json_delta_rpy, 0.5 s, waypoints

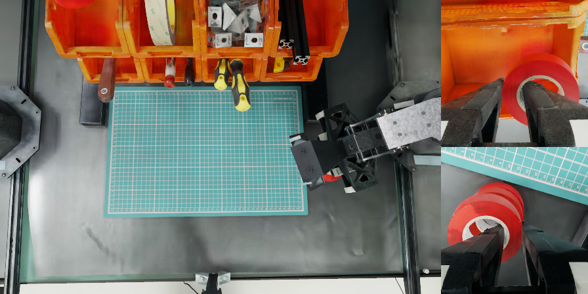R -69 -233 85, -3 7 -100, 95 30 -1, 15. L 144 169 339, -1 -9 -100, -100 1 1, 14. Camera -146 -6 678, 16 -2 -99, -2 -100 2

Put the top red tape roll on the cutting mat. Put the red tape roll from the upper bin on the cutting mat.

{"right": {"position": {"x": -49.3, "y": 120.9, "z": -15.0}, "rotation": {"roll": -0.1, "pitch": 0.1, "yaw": 13.9}, "grip": 0.00}, "left": {"position": {"x": -56.4, "y": -4.9, "z": -0.5}, "rotation": {"roll": -0.3, "pitch": 0.0, "yaw": -0.1}, "grip": 0.00}}
